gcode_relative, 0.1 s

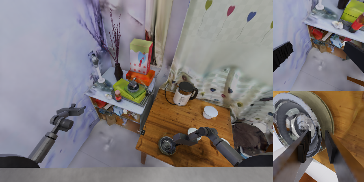R 383 -311 59, 1 41 -91, -8 -91 -41, 25. L 641 514 237, 75 -3 -66, -1 -100 3, 96. Base. Camera 62 0 1104, 66 1 -75, 0 -100 -1

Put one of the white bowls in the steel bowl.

T1 G91 G1 X0.0 Y-2.3 Z4.9 A0.0 B0.0 C0.0 S39.8
